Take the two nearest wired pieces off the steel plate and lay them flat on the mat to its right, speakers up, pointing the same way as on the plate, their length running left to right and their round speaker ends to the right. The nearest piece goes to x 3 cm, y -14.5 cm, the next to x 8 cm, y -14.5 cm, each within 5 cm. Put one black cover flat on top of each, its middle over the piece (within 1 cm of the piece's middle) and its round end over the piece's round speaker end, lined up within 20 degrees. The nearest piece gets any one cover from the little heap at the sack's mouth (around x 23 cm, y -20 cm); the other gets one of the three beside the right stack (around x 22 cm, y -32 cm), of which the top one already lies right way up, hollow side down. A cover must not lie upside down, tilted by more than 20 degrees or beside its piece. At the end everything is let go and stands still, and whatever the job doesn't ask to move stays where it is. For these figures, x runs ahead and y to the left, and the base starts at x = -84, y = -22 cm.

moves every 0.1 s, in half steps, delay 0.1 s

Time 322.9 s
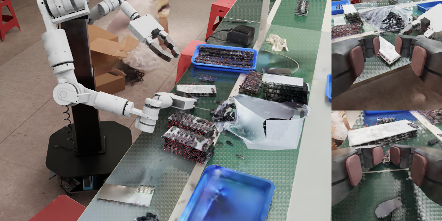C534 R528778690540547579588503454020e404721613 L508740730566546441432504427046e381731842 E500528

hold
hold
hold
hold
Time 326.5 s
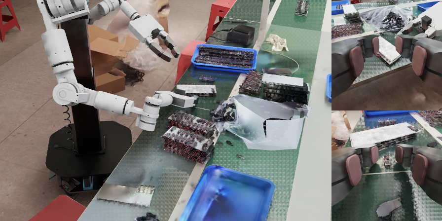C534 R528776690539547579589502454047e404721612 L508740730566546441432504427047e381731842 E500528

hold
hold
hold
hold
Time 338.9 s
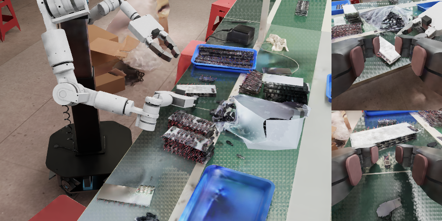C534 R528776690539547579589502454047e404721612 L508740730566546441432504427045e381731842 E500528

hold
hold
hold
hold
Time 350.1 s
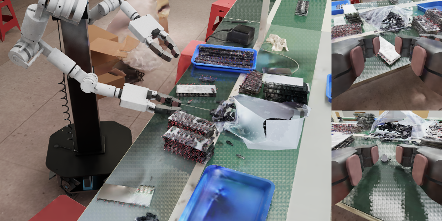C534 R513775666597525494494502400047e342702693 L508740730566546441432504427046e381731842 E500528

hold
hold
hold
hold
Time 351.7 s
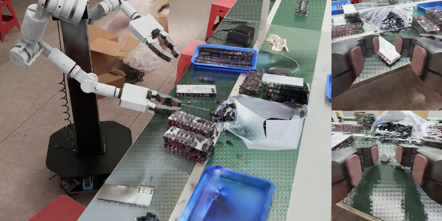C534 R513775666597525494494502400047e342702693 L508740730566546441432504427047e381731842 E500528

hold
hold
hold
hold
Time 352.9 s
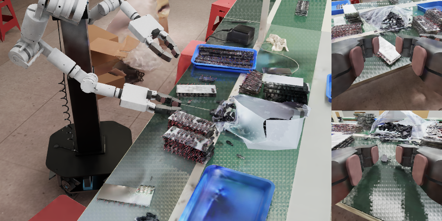C534 R513775666597525494494502400047e342702693 L508740730566546441432504427048e381731842 E500528

hold
hold
hold
hold
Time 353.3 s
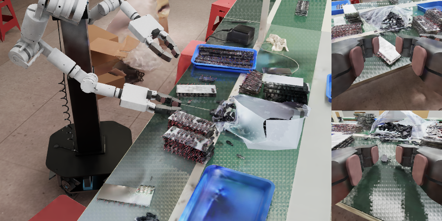C534 R513775666597525494494502400047e342702693 L508740730566546441432504427047e381731842 E500528

hold
hold
hold
hold
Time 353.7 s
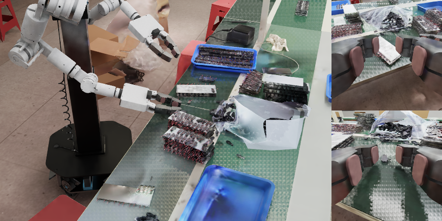C534 R513775666597525494494502400047e342702693 L508740730566546441432504427047e381731842 E500528

hold
hold
hold
hold
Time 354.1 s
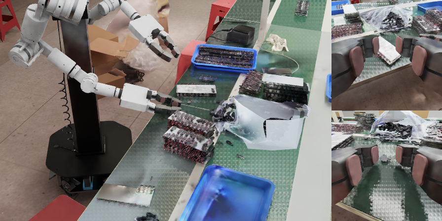C534 R513775666597525494494502400047e342702693 L508740730566546441432504427048e381731842 E500528

hold
hold
hold
hold
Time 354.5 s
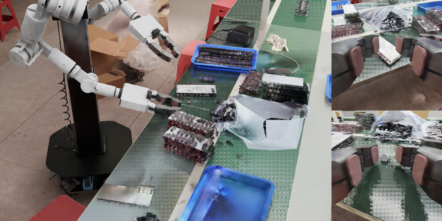C534 R513775666597525494494502400047e342702693 L508740730566546441432504427047e381731842 E500528

hold
hold
hold
hold
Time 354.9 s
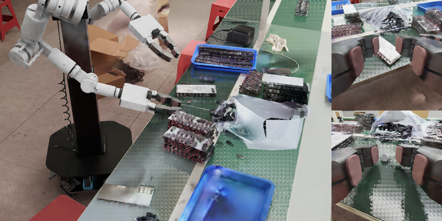C534 R513775666597525494494502400047e342702693 L508740730566546441432504427046e381731842 E500528

hold
hold
hold
hold
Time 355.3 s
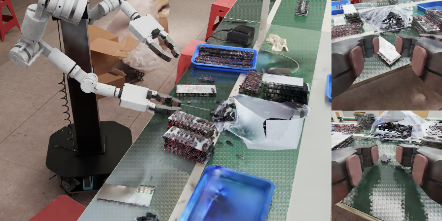C534 R513775666597525494494502400047e342702693 L508740730566546441432504427046e381731842 E500528

hold
hold
hold
hold
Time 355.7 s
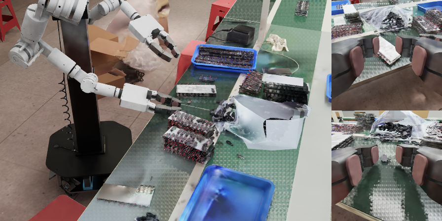C534 R513775666597525494494502400047e342702693 L508740730566546441432504427046e381731842 E500528

hold
hold
hold
hold
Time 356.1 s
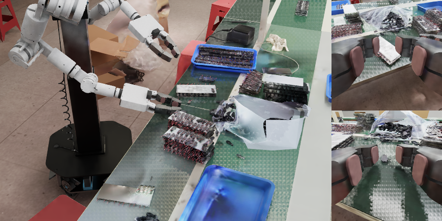C534 R513775666597525494494502400047e342702693 L508740730566546441432504427047e381731842 E500528

hold
hold
hold
hold
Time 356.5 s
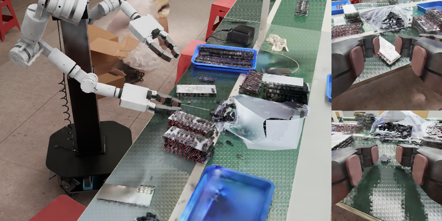C534 R513775666597525494494502400047e342702693 L508740730566546441432504427045e381731842 E500528

hold
hold
hold
hold
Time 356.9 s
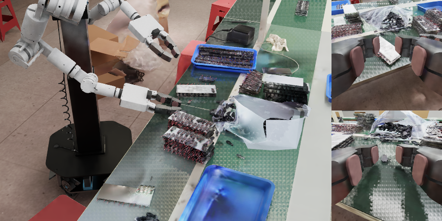C534 R513775666597525494494502400047e342702693 L508740730566546441432504427045e381731842 E500528

hold
hold
hold
hold
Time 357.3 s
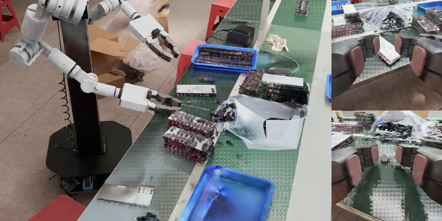C534 R513775666597525494494502400047e342702693 L508740730566546441432504427045e381731842 E500528

hold
hold
hold
hold
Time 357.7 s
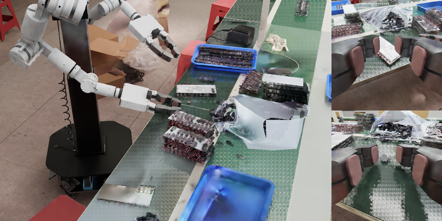C534 R513775666597525494494502400047e342702693 L508740730566546441432504427045e381731842 E500528

hold
hold
hold
hold
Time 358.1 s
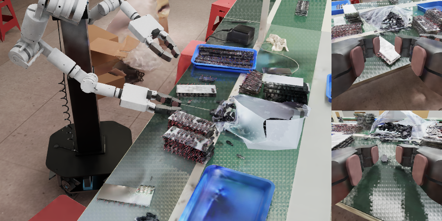C534 R513775666597525494494502400047e342702693 L508740730566546441432504427045e381731842 E500528

hold
hold
hold
hold
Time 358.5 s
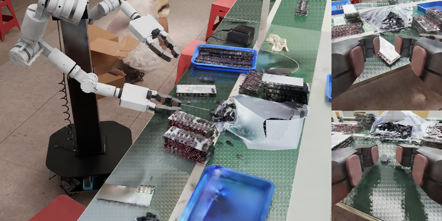C534 R513775666597525494494502400047e342702693 L508740730566546441432504427046e381731842 E500528

hold
hold
hold
hold
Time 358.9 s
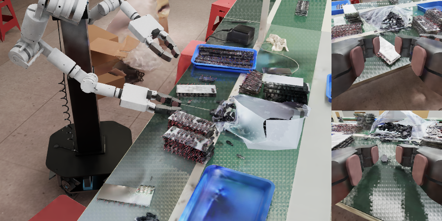C534 R513775666597525494494502400047e342702693 L508740730566546441432504427045e381731842 E500528

hold
hold
hold
hold
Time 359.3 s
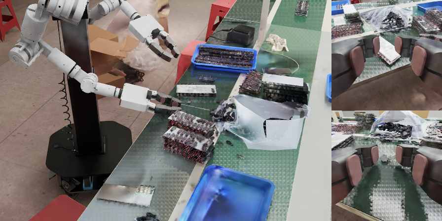C534 R513775666597525494494502400047e342702693 L508740730566546441432504427046e381731842 E500528

hold
hold
hold
hold
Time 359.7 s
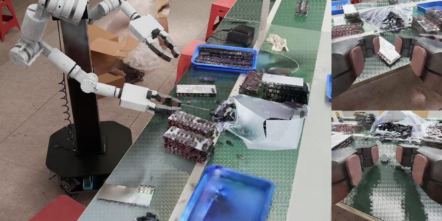C534 R513775666597525494494502400047e342702693 L508740730566546441432504427047e381731842 E500528

hold
hold
hold
hold
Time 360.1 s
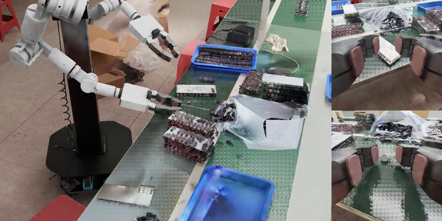C534 R513775666597525494494502400047e342702693 L508740730566546441432504427046e381731842 E500528

hold
hold
hold
hold
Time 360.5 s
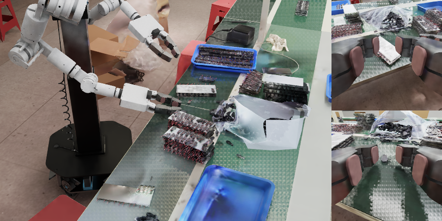C534 R513775666597525494494502400047e342702693 L508740730566546441432504427047e381731842 E500528

hold
hold
hold
hold
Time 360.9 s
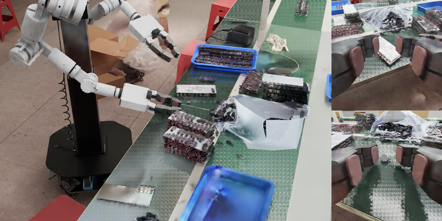C534 R513775666597525494494502400047e342702693 L508740730566546441432504427048e381731842 E500528

hold
hold
hold
hold
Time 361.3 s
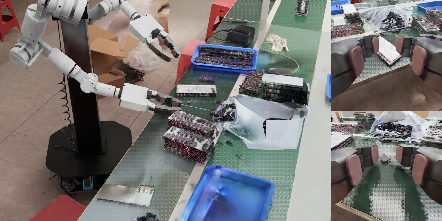C534 R513775666597525494494502400047e342702693 L508740730566546441432504427048e381731842 E500528

hold
hold
hold
hold
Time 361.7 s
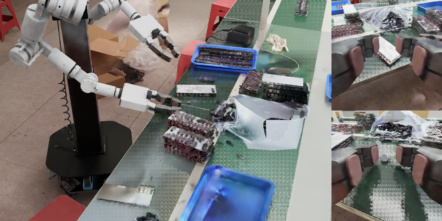C534 R513775666597525494494502400047e342702693 L508740730566546441432504427048e381731842 E500528

hold
hold
hold
hold
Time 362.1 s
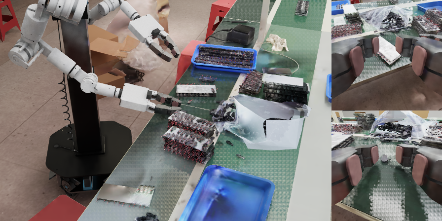C534 R513775666597525494494502400047e342702693 L508740730566546441432504427048e381731842 E500528

hold
hold
hold
hold
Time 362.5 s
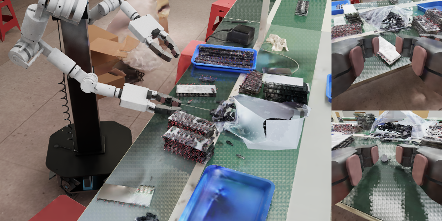C534 R513775666597525494494502400047e342702693 L508740730566546441432504427047e381731842 E500528

hold
hold
hold
hold
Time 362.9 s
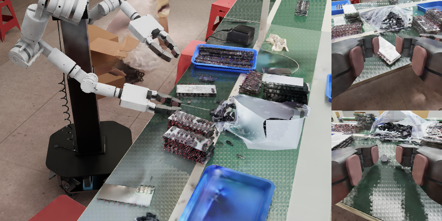C534 R513775666597525494494502400047e342702693 L508740730566546441432504427047e381731842 E500528

hold
hold
hold
hold
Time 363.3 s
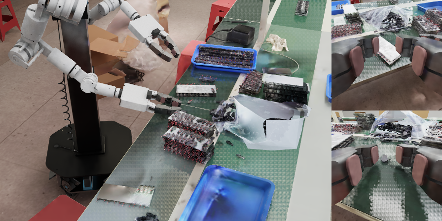C534 R513775666597525494494502400047e342702693 L508740730566546441432504427047e381731842 E500528

hold
hold
hold
hold
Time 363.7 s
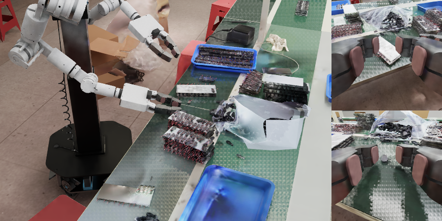C534 R513775666597525494494502400047e342702693 L508740730566546441432504427046e381731842 E500528

hold
hold
hold
hold
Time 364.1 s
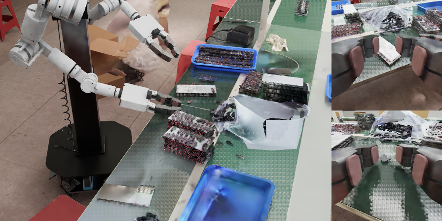C534 R513775666597525494494502400047e342702693 L508740730566546441432504427046e381731842 E500528

hold
hold
hold
hold
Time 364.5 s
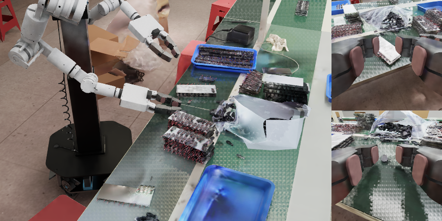C534 R513775666597525494494502400047e342702693 L508740730566546441432504427046e381731842 E500528

hold
hold
hold
hold
